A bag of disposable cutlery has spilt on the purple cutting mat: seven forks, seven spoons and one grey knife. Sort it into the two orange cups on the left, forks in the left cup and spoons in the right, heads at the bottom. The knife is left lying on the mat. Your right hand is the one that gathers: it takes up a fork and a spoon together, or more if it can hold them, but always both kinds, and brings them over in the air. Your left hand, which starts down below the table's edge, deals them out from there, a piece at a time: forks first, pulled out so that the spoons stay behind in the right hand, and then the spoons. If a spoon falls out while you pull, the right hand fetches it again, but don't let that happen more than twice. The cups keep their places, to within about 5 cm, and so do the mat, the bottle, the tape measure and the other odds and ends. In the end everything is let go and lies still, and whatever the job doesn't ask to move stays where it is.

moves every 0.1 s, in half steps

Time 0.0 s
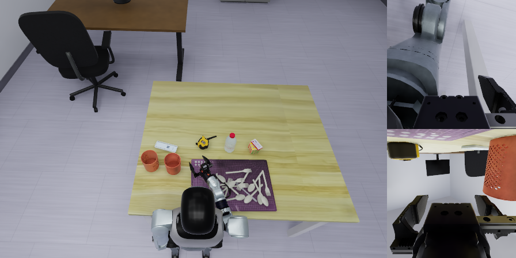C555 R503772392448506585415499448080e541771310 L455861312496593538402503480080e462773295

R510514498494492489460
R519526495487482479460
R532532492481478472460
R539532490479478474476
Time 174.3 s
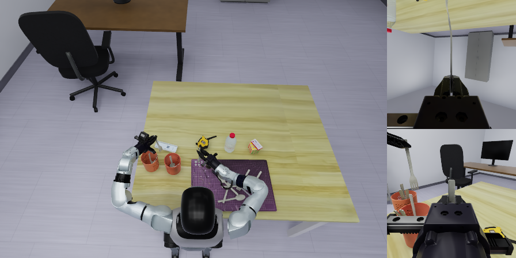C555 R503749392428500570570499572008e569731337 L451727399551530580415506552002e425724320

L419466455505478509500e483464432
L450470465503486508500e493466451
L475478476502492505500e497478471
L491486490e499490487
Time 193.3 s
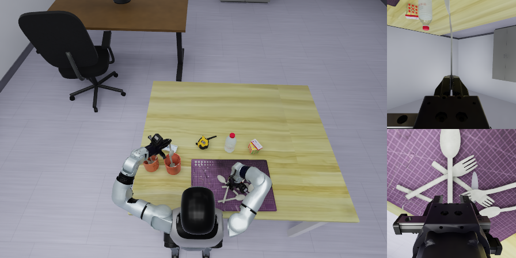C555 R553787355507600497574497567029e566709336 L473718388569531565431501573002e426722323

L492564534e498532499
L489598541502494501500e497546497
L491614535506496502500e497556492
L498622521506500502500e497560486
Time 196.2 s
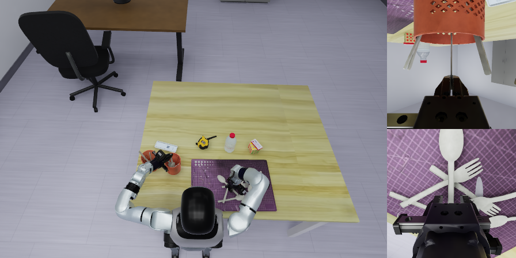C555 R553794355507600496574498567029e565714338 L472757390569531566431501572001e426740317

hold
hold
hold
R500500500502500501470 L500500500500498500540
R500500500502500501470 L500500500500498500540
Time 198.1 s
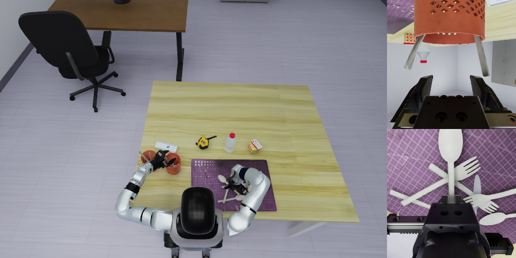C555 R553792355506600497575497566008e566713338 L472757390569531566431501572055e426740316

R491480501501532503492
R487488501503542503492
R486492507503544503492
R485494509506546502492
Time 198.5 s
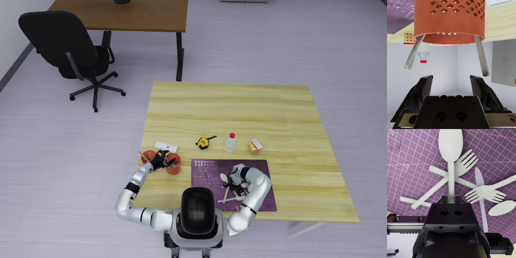C555 R551791354505600495588498547008e567712337 L472757390569531566431501572055e426740316

R486496507506546502492
R488498503504546502492
R488498502504546502492
R489500500504546502492
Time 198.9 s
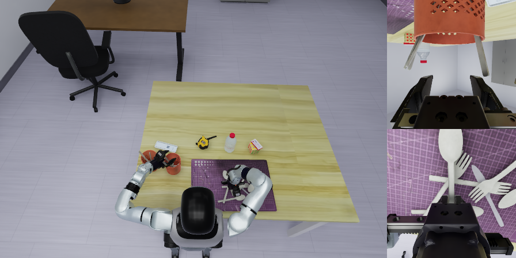C555 R549790355503600497598498521008e568712336 L472757390569531566431501572055e426740316

R489500500504546502492
R489500500502546501492
R489500500502546501492
R489500500502548501492
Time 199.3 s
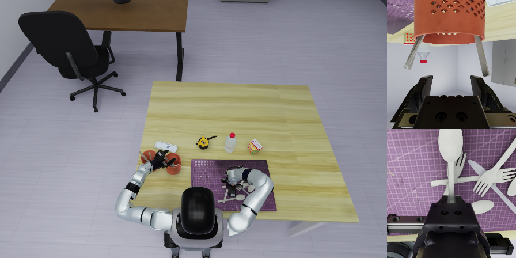C555 R547790356502600499600498494008e569712336 L472757390569531566431501572055e426740316

R489500500502548501492
R489502500502546501492
R488504502504546502492
R490510502504530502492
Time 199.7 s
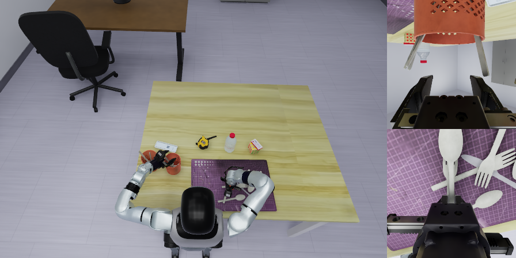C555 R546791356502600500594498467008e570713335 L472757390569531566431501572056e426740316

R494512504502514501492
R496514505
R494512504
R495506507
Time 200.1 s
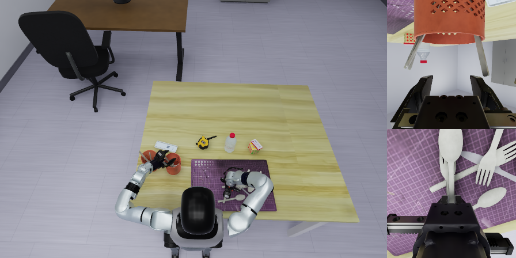C555 R545794355502600498593497463008e569715336 L472757390569531566431501572056e426740316

R497500507
R497498507
R495498507
R496498505
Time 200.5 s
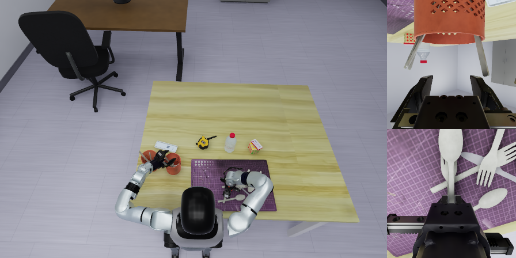C555 R545794355502600499593498463008e569715336 L472757390569531566431501572056e426740316

R497500503
hold
hold
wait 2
R500500500500500500519
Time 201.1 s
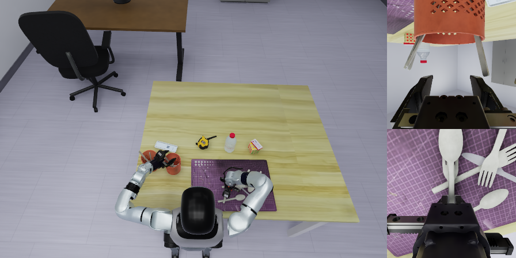C555 R545793356502600500593498464010e569715336 L472757390569531566431501572056e426740316

R500500500500500500519
R500500500500500500514
hold
hold
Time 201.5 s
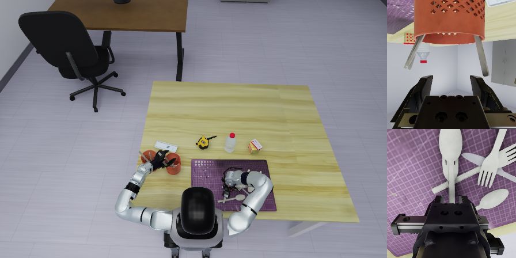C555 R545793356502600500593498464025e569715336 L472757390569531566431501572056e426740316

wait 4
R500506500
R500512500
R500516500
R499512502
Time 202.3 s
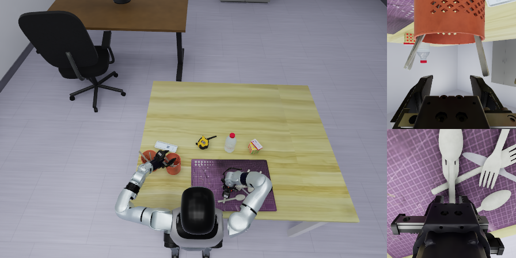C555 R545795356502600499593498464025e569716337 L472757390569531566431501572056e426740316

R502506501
R502502501
hold
hold
R502502501500500500474
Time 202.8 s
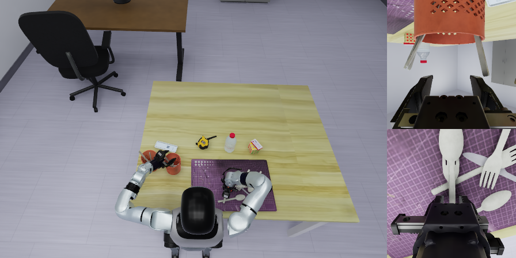C555 R544796356501600500593499464019e569716337 L472757390569531566431501572056e426740316

R502500501500500500474
R504500500499502497486
R503500497499500497492
R503500499500500500492
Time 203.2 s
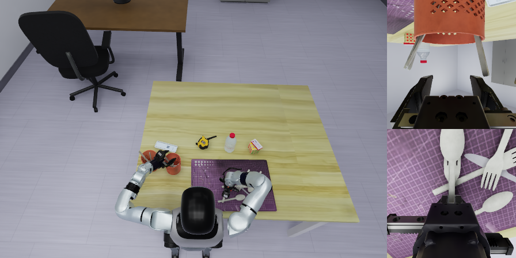C555 R544796356501600500593499464008e569716337 L472757390569531566431501572056e426740316

R501500498500500500492
R501454498
R501406498
R493420495
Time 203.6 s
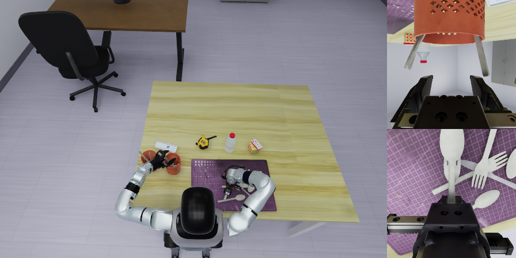C555 R546786358504600503593498462008e570711334 L472757390569531566431501572056e426740316

R485466489496498505492
R488494493
R489496500
R491496501
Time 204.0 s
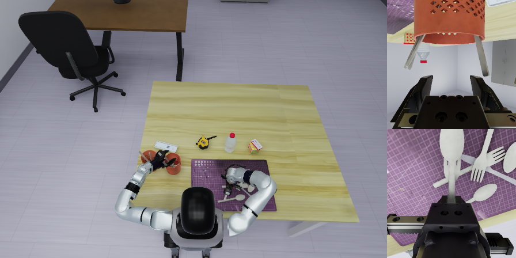C555 R546784356503600500593497463008e571709333 L472757390569531566431501572056e426740316

R491496501
R493496501
R495498502
R497498503
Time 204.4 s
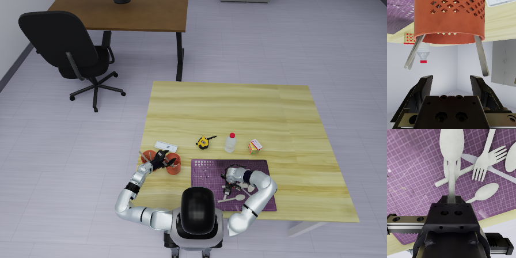C555 R545784356502600500593498463008e571709333 L472757390569531566431501572056e426740316

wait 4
R496500500498500504492e500500500
R482502497497504512492e500504500
R461502490492508523492e501506503
R437502484488514534492e500512504
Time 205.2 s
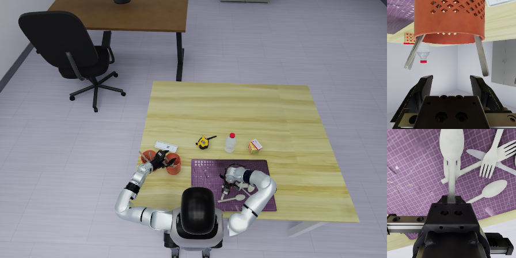C555 R540784356494600498592505461008e571710333 L472757390569531566431501572056e426740316

R416498482483520545492e499516506
R400488484480526557492e499518506
R387474491479532565492e499520506
R379460498478538573492e499522506
